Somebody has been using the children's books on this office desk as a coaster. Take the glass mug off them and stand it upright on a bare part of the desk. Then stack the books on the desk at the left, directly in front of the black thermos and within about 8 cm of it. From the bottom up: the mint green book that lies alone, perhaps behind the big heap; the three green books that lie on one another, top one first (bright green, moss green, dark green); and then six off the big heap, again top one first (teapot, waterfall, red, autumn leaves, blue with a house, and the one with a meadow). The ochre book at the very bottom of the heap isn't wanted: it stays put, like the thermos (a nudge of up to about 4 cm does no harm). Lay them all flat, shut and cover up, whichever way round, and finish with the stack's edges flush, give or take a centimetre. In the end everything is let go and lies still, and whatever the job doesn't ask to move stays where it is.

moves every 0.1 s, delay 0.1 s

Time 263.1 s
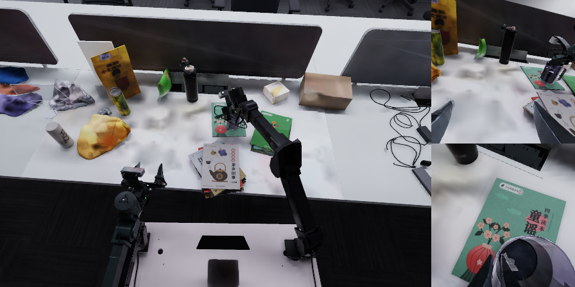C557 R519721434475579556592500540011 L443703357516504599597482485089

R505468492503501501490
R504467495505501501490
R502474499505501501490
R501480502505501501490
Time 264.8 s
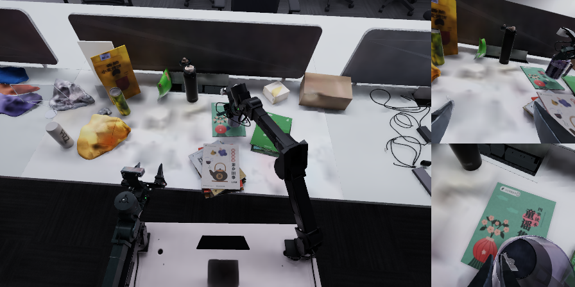C557 R521712431475577558592500540010 L443703357516504599597482485089

R522497503500504500490
R532497505500505500490
R539497506500506500490
R540496506501506500490
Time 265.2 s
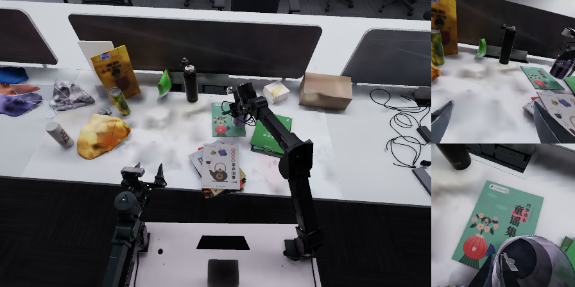C557 R531711432479577560594500534010 L443703357516504599597482485089

R538497505501505500490
R537497505500505500490
R537498505500505500490
R537499504500504500490
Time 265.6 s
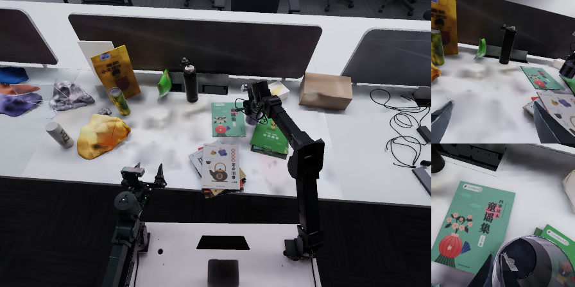C557 R546710434484577562597500525010 L443703357516504599597482485089

R538500504500504500490
R537500505500504501490
R537499505500505500490
R537500504500505500490
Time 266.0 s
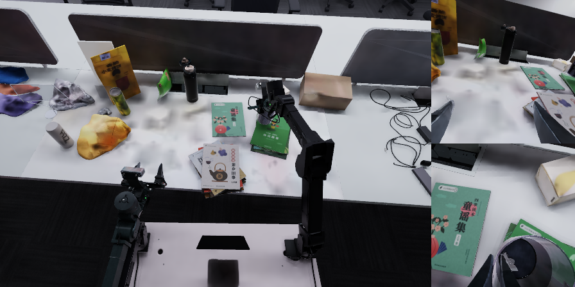C557 R561710435489577563598500518010 L443703357516504599597482485089

R538500503500505500490
R538501504500504500490
R538501505500504500490
R537501504500505500490
